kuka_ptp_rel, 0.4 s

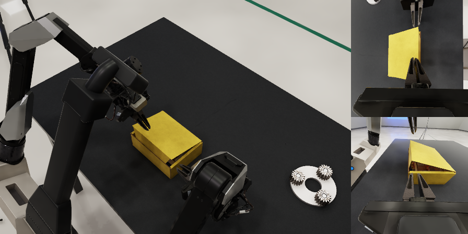R joints 4 102 -30 -44 76 -57, 287 -130 78, 2 99 -15, 100 -2 3, 13. L joints -52 88 -66 11 -3 52, 286 19 155, 16 -66 -73, -98 0 -20, 0. Camera -106 -516 964, 45 47 -76, 72 -69 0

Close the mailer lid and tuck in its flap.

R: PTP_REL {A1 -3.66, A2 -4.05, A3 -5.52, A4 7.38, A5 -7.56, A6 -0.82}
R: GRIP(11.6)
L: PTP_REL {A1 0.76, A2 3.10, A3 2.21, A4 -5.53, A5 -0.58, A6 0.35}
